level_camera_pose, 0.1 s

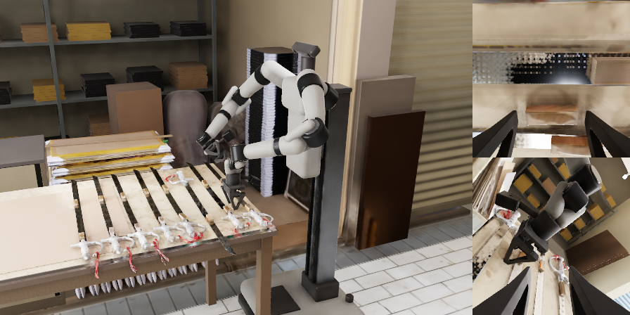R -65 668 1841, 34 0 -94, -61 -76 -22, 34. L -13 801 1662, -1 100 -1, 35 -1 -94, 60. Camera 819, 0 34 94, 100 0 0
R484667710534500406439424478034 L497700665499600499535499406060

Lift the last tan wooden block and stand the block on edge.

R484667710534500406439424478036 L497701665499600499535499406059
